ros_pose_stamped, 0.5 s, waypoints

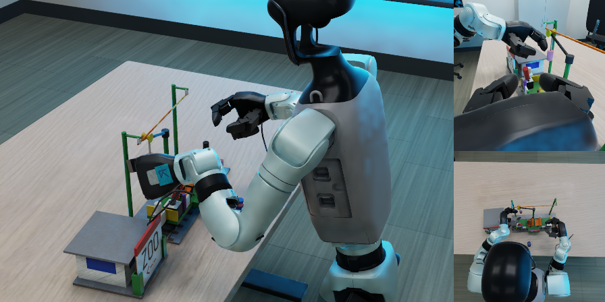R 270 -122 181, 25 96 -16, 97 -25 1, 28, tips -11 64 126, -11 99 124, -47 42 56. L 338 40 158, 45 -83 -33, 88 48 -1, 32, tips 11 60 127, 12 101 130, 46 40 54. Camera -291 1056 861, 37 -79 -50, -91 -42 0
right_pose: {position: {x: 0.2700, y: -0.1224, z: 0.1808}, orientation: {x: -0.600, y: -0.470, z: -0.514, w: 0.394}}
right_gripper: {position: 0.0275}
right_thumb: {thumb_x: -0.0112, thumb_y: 0.0638, thumb_z: 0.1262}
right_index: {index_x: -0.0107, index_y: 0.0990, index_z: 0.1241}
right_middle: {middle_x: -0.0469, middle_y: 0.0424, middle_z: 0.0557}
left_pose: {position: {x: 0.3380, y: 0.0402, z: 0.1581}, orientation: {x: 0.413, y: 0.703, z: -0.299, w: 0.495}}
left_gripper: {position: 0.0322}
left_thumb: {thumb_x: 0.0114, thumb_y: 0.0600, thumb_z: 0.1265}
left_index: {index_x: 0.0124, index_y: 0.1007, index_z: 0.1304}
left_middle: {middle_x: 0.0457, middle_y: 0.0395, middle_z: 0.0543}

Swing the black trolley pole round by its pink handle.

right_pose: {position: {x: 0.2701, y: -0.1222, z: 0.1808}, orientation: {x: -0.600, y: -0.470, z: -0.514, w: 0.394}}
right_gripper: {position: 0.0335}
right_thumb: {thumb_x: -0.0111, thumb_y: 0.0645, thumb_z: 0.1261}
right_middle: {middle_x: -0.0469, middle_y: 0.0424, middle_z: 0.0556}
left_pose: {position: {x: 0.3672, y: 0.0216, z: 0.1518}, orientation: {x: 0.299, y: 0.773, z: -0.204, w: 0.521}}
left_gripper: {position: 0.0276}
left_index: {index_x: 0.0123, index_y: 0.1006, index_z: 0.1304}
left_middle: {middle_x: 0.0457, middle_y: 0.0395, middle_z: 0.0542}
